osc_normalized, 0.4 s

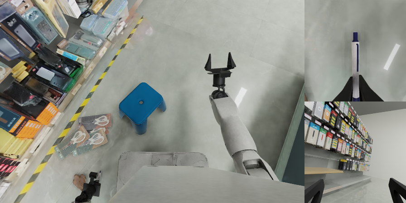R 642 -272 526, 84 8 54, 0 -99 14, 89. L 1 419 53, 35 -4 -94, -13 -99 -1, 8. Base. Camera 164 61 1156, 34 0 -94, 1 -100 0

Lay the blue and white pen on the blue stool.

[0.000, 0.000, 0.000, 0.000, 0.000, 0.000, -0.98, -0.081, 0.005, 0.032, 0.004, 0.015, 0.003, 0.96, 0.000, 0.000, 0.000]
